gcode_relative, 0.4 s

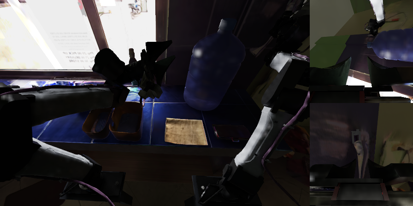R 585 -557 423, 81 -34 47, -39 -92 0, 40. L 301 -29 400, 8 -95 30, 27 -27 -92, 55. Camera -81 0 555, 69 5 -72, 5 -100 -2

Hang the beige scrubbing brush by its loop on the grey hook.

T1 G91 G1 X-26.6 Y10.8 Z-21.3 A0.2 B0.7 C0.0 S40.4
T2 G91 G1 X0.0 Y0.0 Z0.0 A0.0 B0.0 C0.0 S54.8
